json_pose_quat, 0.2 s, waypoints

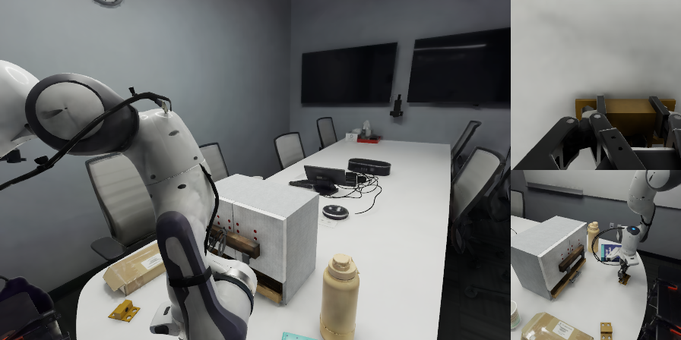R 343 -248 19, 0 -1 -100, -29 -96 1, 46. Camera 64 -586 664, 81 50 -30, 51 -86 -3
{"arm": {"position": [0.343, -0.248, 0.019], "rotation": [0.003, 0.989, -0.145, 0.000], "gripper": 0.046}}

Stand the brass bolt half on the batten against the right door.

{"arm": {"position": [0.388, -0.233, 0.090], "rotation": [0.049, 0.978, -0.201, 0.027], "gripper": 0.005}}
